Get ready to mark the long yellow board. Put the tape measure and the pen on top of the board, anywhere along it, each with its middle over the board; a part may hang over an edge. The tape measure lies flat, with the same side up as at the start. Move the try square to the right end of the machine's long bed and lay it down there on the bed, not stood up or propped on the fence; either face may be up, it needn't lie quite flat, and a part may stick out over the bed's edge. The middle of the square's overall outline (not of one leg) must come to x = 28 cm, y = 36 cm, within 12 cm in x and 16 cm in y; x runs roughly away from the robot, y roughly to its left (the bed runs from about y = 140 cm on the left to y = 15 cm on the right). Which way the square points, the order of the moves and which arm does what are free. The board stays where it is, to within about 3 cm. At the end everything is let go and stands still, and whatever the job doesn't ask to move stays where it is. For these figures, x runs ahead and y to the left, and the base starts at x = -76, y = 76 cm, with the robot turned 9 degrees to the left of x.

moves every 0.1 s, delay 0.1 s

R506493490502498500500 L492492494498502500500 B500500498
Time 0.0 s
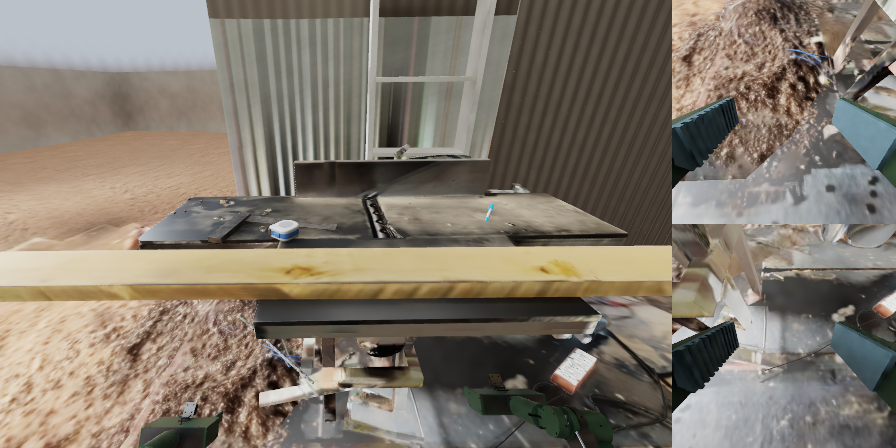C524 R603695388500570571600501500086e609656253 L407705379502568573600498499086e398658242 E500524

R512488480503496500500 L482483489497504501500
R521482467504495500500 L471475483496505501500
R526477460505493500500 L466470478495506501500
R531472452506492500500 L459464475493508502500
R533468448507491501500 L455461472492509503500
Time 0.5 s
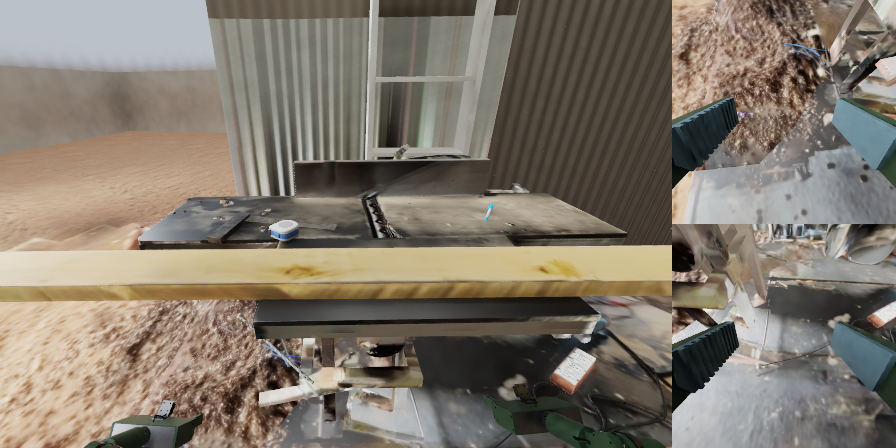C524 R611684374492564576599500510086e623653237 L396695370509574567599497490086e379654240 E500524

R534466447507491501500 L453459471493509503500
R534465447507491501500 L455460470493509503500
R532461450505491501500 L454460470492508503500
R531457453503491501500 L454460471492508503500
R527450459501491500500 L455459471492509504500
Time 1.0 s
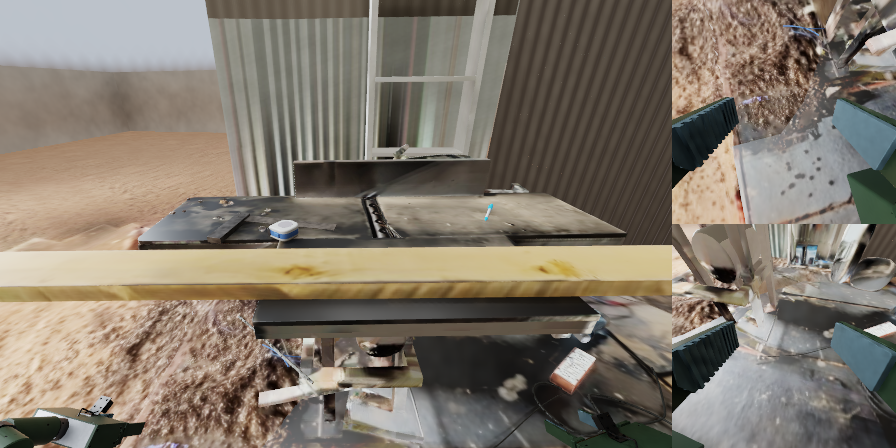C524 R627663348476554581596500528086e651634208 L373674355516583553597497475086e345635237 E500524

R524447463499492500500 L455459471492509504500
R519441470498492499500 L457457471493507504500
R516439474496493498500 L459456472493506504500
R512435481494494497500 L463453473492504504500
R509434486492494496500 L466449475492502504500
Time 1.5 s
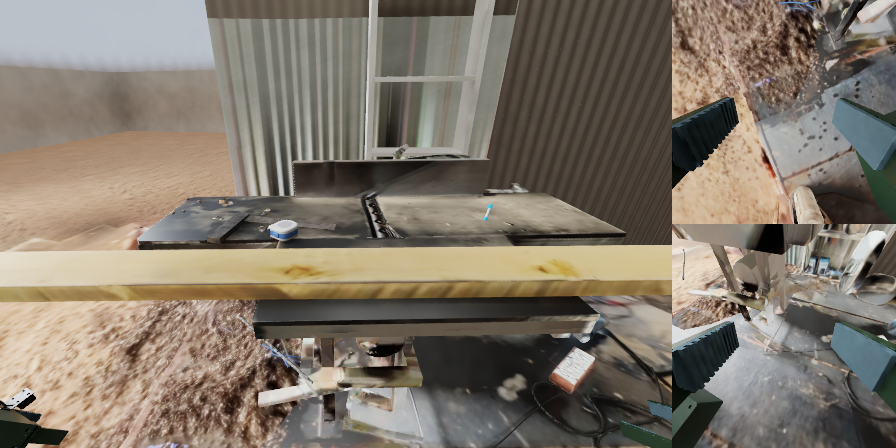C524 R638628331465557574591501542086e672603199 L350649338517591537593498462086e325610234 E500524

R505431493491495495500 L471445477492499505500
R502431496491496494500 L474442479492497505500
R500430499491495493500 L479439482493495504500
R499430500490496493500 L483437484493493504500
R492430505489499493500 L489435487493490504500
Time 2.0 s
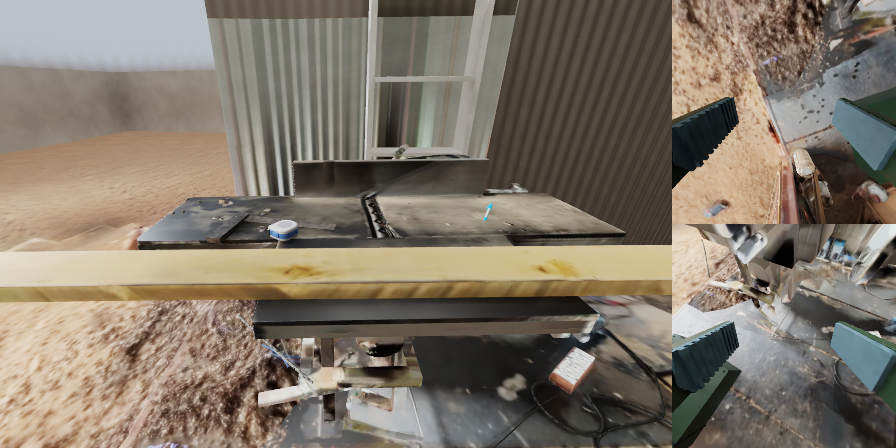C524 R638596328465572560587501549086e686578214 L338623327510597524595498468086e317594239 E500524

R485431509489501492500 L493434489493488503500
R472440517488505492500 L498433491493487502500
R461448523487509492500 L502432493493486502500
R451464529487513493493 L509433496493488503500
R444476533487517494493 L515434498494490502500
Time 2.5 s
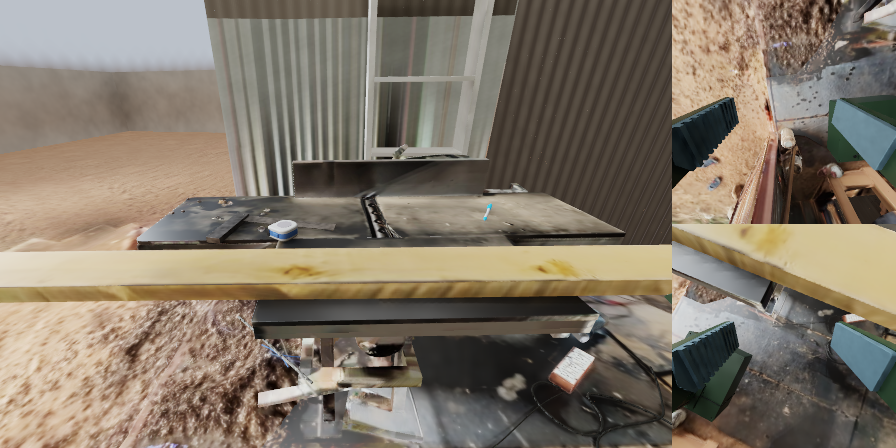C524 R622562338482588544594501535083e685531249 L338585321503599510600498493086e313559249 E500524

R440491534488518495488 L527441504495495502500
R438500536489519496490 L537447510495500502500
R439507536490519498488 L548463516496507502500
R439508535490520498490 L555476521498512502500
R439509535490520499488 L558491524499517501500
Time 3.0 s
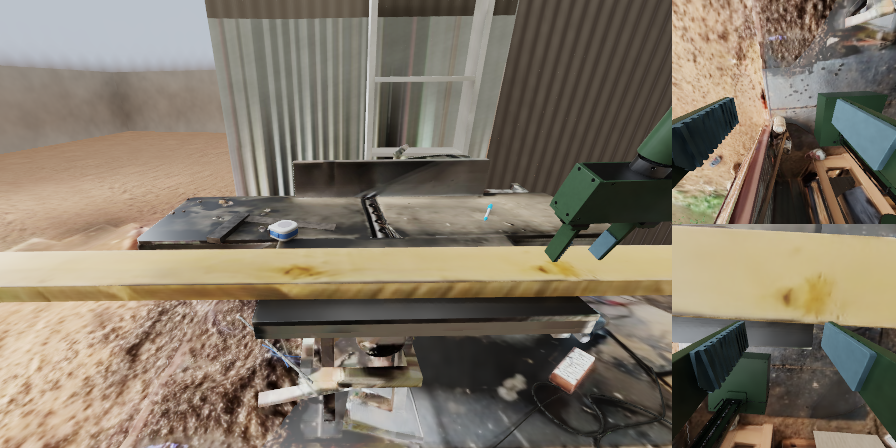C524 R594561355499595530600501502067e659501281 L356563325502600502600499492086e320521255 E500524

R438509535490520500490 L559501526500520501500
R438510535490520502488 L559508527501522501500
R437510535490520502490 L559511527501523501500
R444509531491518502487 L552511524501520501500
R450508527493515503490 L546510522501518501500
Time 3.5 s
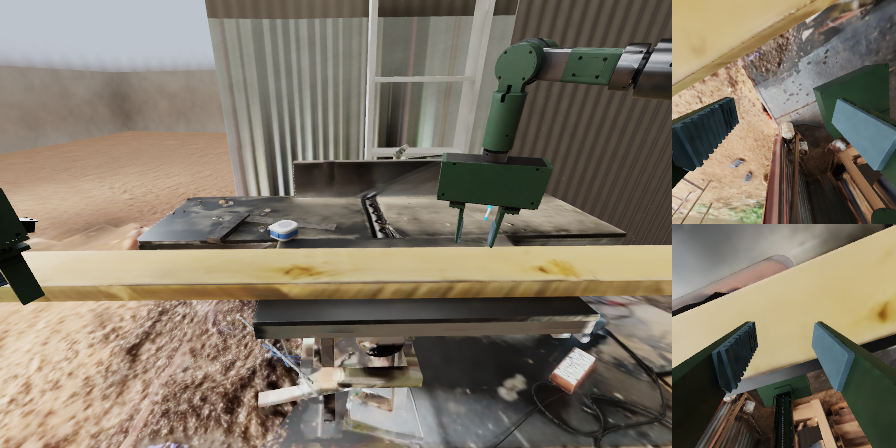C524 R562565373504599512593500464048e621497308 L387565338502600502589499455086e336502270 E500524

R463506521495512503492 L535508517501514500500
R471505515496509502494 L527507513500510500500
R485503508498505501500 L514504507500505501500
R495502502 L504502503
hold
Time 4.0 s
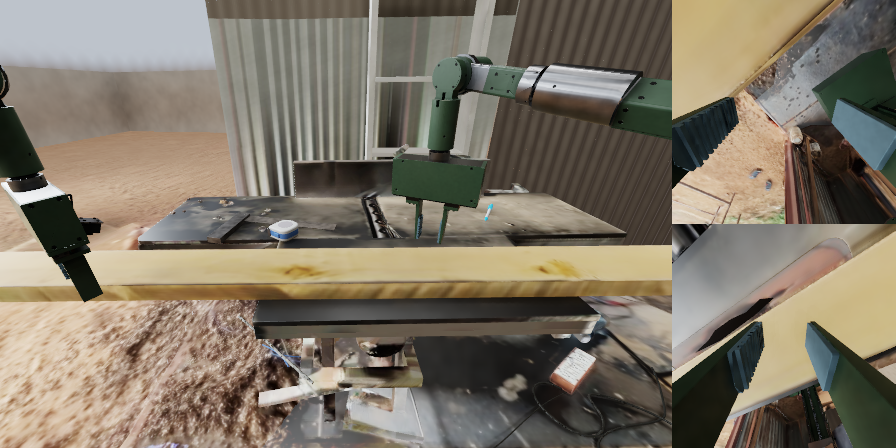C524 R547568381502600504586500450038e601504318 L401567344503600503579499439086e345498280 E500524

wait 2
B504497500
B507493499
B511490499
B514488499
B515487499
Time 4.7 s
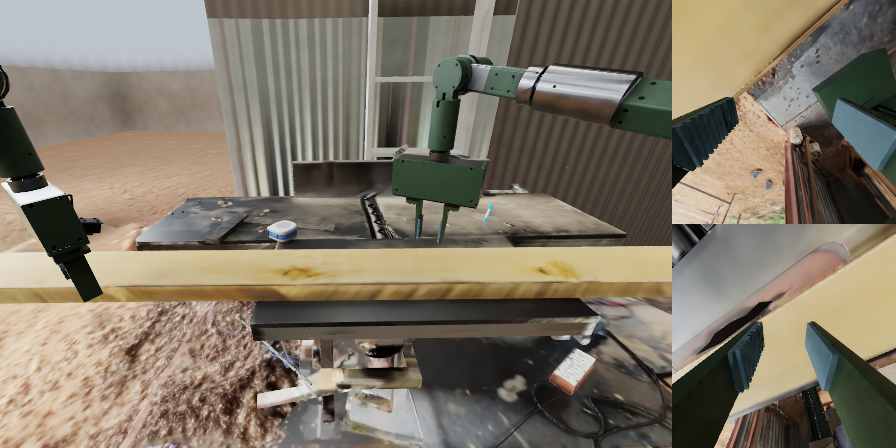C524 R548568382502600504586500449038e601504318 L402568345503600503579499439086e345498280 E500524

B515487499
B515487499
B515487499
B515487499
B515487499
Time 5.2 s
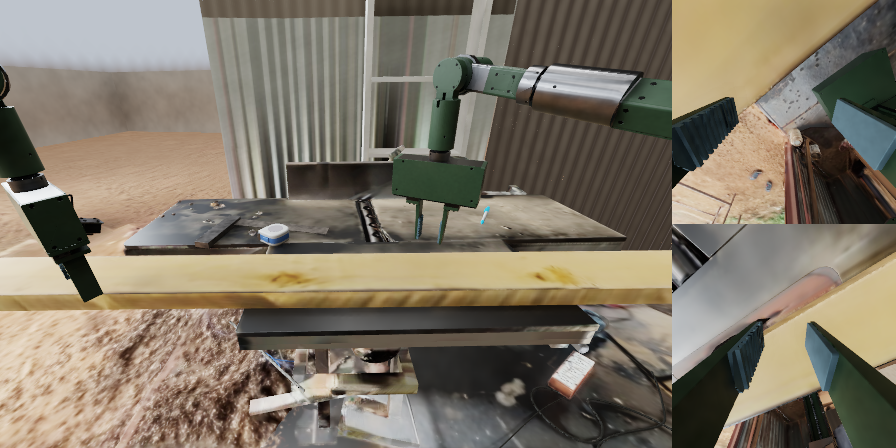C525 R549572383502600504586500449038e603508319 L403571346503600503579499439086e346502282 E500524

B515487499
B514487499
B514487499
B514487499
B515487499
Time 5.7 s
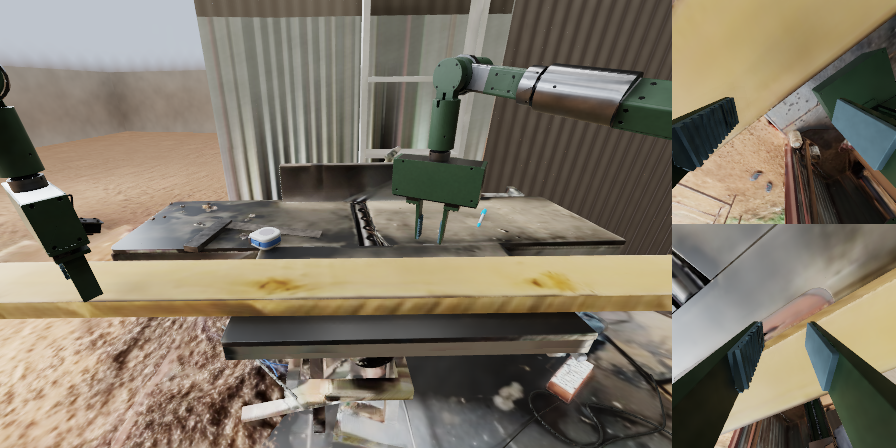C525 R546571381502600504586500449038e599506317 L399570345503600503579499439086e343500280 E500524

B515487499
B515487498
B515487498
B515487499
B515487499
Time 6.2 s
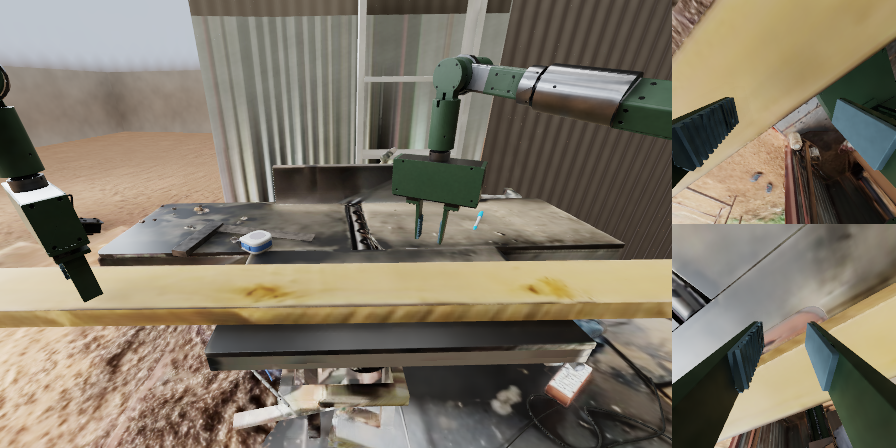C525 R546568379502600504586500449038e599504315 L400568343503600503579499438086e343498278 E500524

B515487499
B515487499
B515487499
B515486499
B515486499
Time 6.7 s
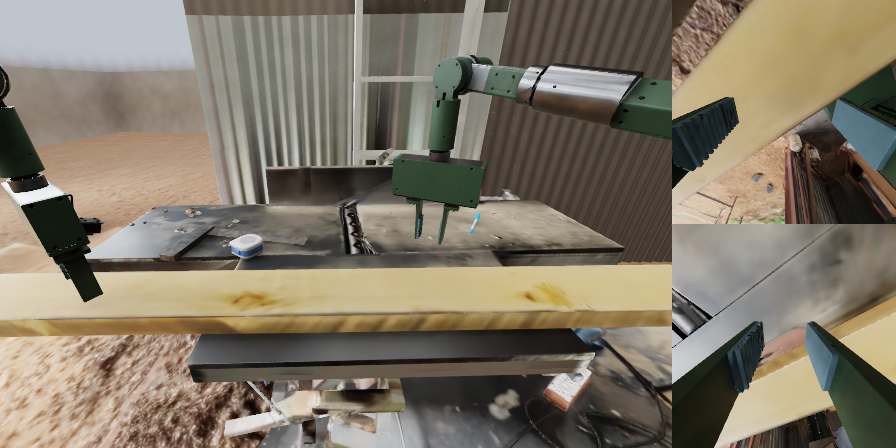C525 R546570381502600504586500449038e599505317 L399569344503600503579499439086e343499279 E500524

B515486499
B515487499
B515487499
B515487499
B515487498
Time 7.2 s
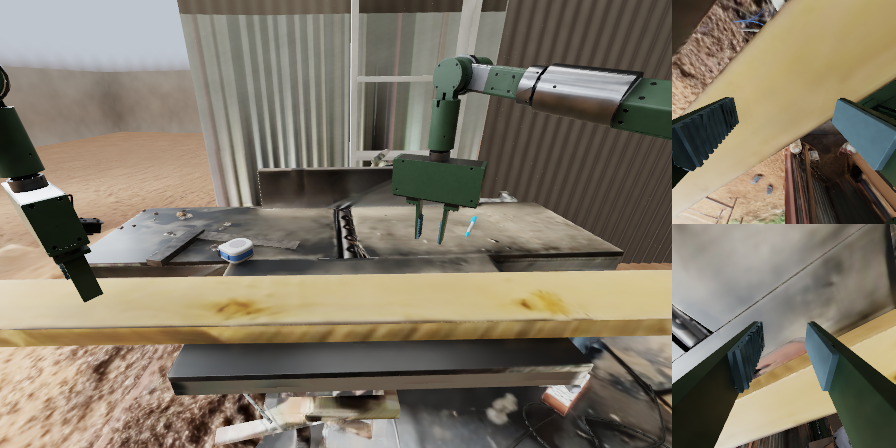C525 R546571381502600504586500449038e599507317 L400571344503600503579499439086e343501280 E500524

B515487498
B515487499
B515487499
B515487499
B515487499
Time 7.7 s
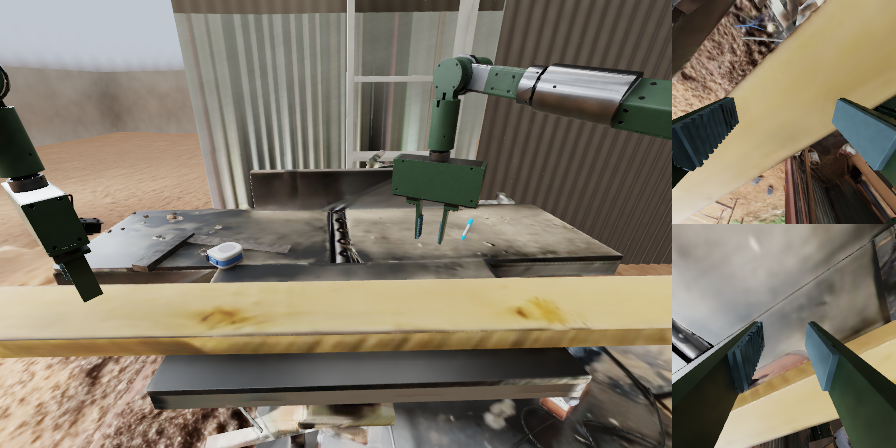C524 R546567381502600504585500448038e598503317 L399567347503600503578499438086e342497283 E500524

B514487499
B514487499
B514487499
B515487499
B515487499
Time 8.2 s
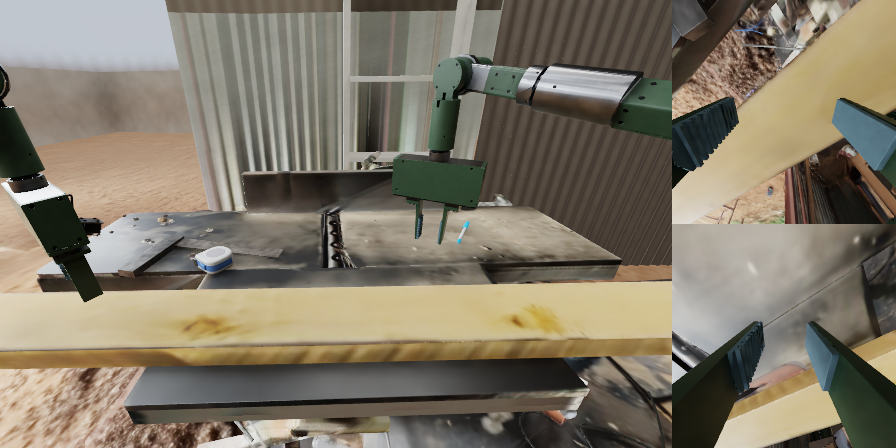C525 R545569381502600504586500449038e598505317 L399568345503600503579499438086e342499281 E500524

B515487499
B515487499
B515487498
B515487498
B515487499
